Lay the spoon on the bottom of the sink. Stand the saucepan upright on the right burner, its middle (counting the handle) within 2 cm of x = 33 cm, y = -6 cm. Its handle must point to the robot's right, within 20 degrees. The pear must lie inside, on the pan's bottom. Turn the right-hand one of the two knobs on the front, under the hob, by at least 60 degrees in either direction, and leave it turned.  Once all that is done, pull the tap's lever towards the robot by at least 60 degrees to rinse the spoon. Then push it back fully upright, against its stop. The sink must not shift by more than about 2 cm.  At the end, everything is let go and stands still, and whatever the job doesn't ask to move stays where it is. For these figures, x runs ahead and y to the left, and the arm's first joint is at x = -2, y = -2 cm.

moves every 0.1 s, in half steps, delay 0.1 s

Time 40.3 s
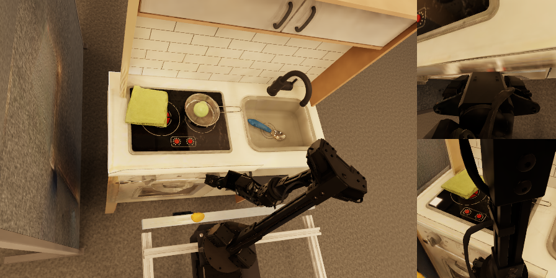C560 R567690306454578542412454489055

hold
R483508472488494493500
R467514450476486485500
R470508463481488488500
R456498459482482494500
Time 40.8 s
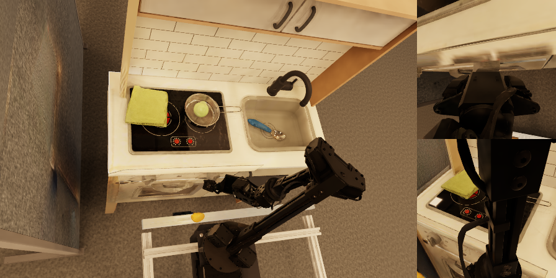C560 R565692301457584533410458490055

R452492451479482492500
R454492458485482494500
R450464477500488507500
R440436487507492518500
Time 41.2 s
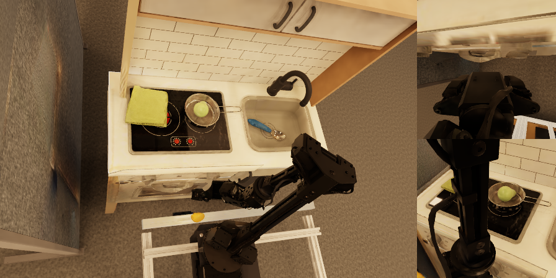C560 R557691295458588521410460487055

R460426497516498515500
R488432503521508508500
R511440508524516498500
R526446515527520490500
